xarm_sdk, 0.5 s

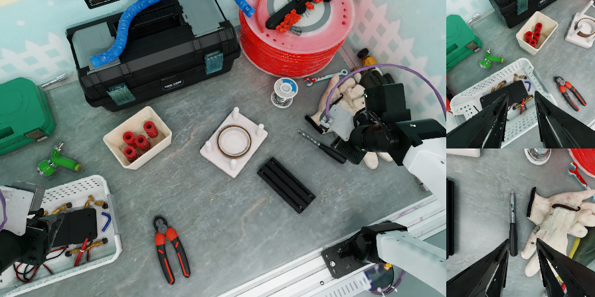R 260 -360 75, 35 -1 -94, 49 -85 19, 43. L 317 290 201, 47 -33 -82, -57 -82 0, 40. Camera 142 11 753, 29 -13 -95, -39 -92 0
right.set_servo_cartesian([260.2, -359.9, 75.4, 168.4, -17.3, 33.6])
right.set_gripper_position(389)
left.set_servo_cartesian([317.4, 289.6, 201.3, 179.8, -34.7, -34.9])
left.set_gripper_position(362)

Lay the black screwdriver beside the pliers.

right.set_servo_cartesian([266.6, -361.0, 74.7, 168.8, -17.9, 33.5])
right.set_gripper_position(383)
left.set_servo_cartesian([317.5, 289.7, 201.3, 179.8, -34.7, -34.9])
left.set_gripper_position(366)
